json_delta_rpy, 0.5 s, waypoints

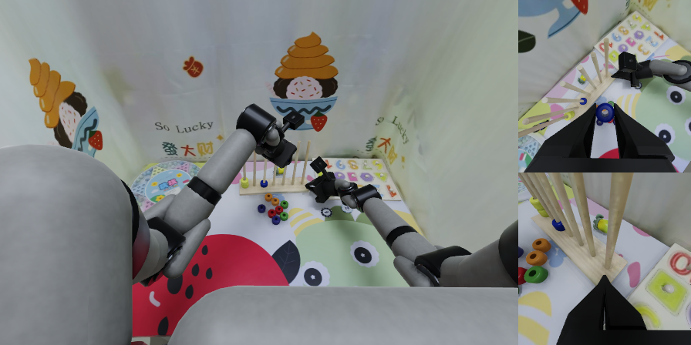R 618 -114 23, 55 58 -60, 72 -69 0, 0. L 567 -12 208, 41 -41 -82, -70 -71 0, 28. Base. Camera 64 58 674, 69 1 -72, 1 -100 0

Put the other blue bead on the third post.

{"right": {"position": {"x": -1.3, "y": -0.8, "z": -2.9}, "rotation": {"roll": -0.4, "pitch": 0.7, "yaw": 0.3}}, "left": {"position": {"x": 41.4, "y": 39.5, "z": 43.7}, "rotation": {"roll": 0.1, "pitch": 0.4, "yaw": -0.1}, "grip": 0.00}}
